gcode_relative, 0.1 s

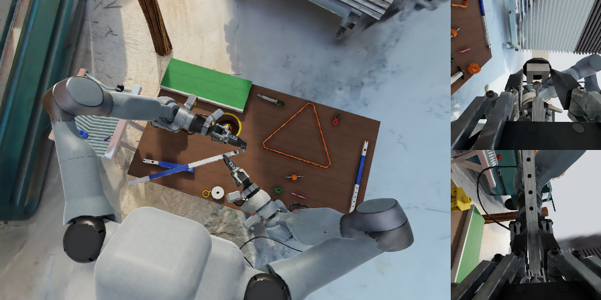R 341 -10 458, 57 82 6, 0 -8 100, 14. L 406 -54 453, -10 -99 -8, 2 -8 100, 35. Camera 115 -83 1541, 23 7 -97, 30 -95 0

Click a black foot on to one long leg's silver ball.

T1 G91 G1 X0.0 Y0.0 Z0.0 A0.0 B0.0 C0.0 S0.0
T2 G91 G1 X-1.4 Y-0.4 Z0.5 A0.0 B0.0 C0.0 S0.0
